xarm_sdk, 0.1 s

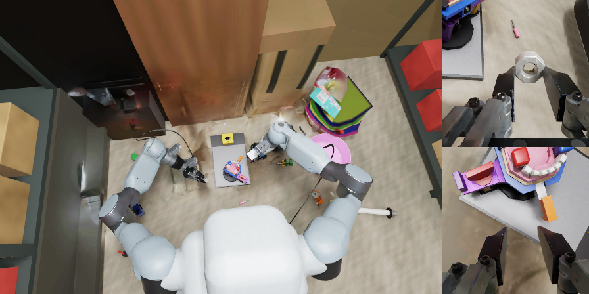R 445 -137 154, -7 35 -93, 84 53 14, 30. L 356 110 178, -43 -69 -58, -85 11 51, 26. Camera 51 38 1493, 34 -2 -94, -11 -99 -1
right.set_servo_cartesian([445.2, -137.2, 153.6, 171.5, -19.2, 124.9])
right.set_gripper_position(253)
left.set_servo_cartesian([356.0, 109.7, 177.5, 138.7, -39.5, -67.9])
left.set_gripper_position(215)

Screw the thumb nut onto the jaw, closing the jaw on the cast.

right.set_servo_cartesian([462.7, -119.3, 145.2, 175.1, -14.2, 130.9])
right.set_gripper_position(242)
left.set_servo_cartesian([356.9, 107.8, 183.8, 129.4, -39.2, -55.0])
left.set_gripper_position(100)
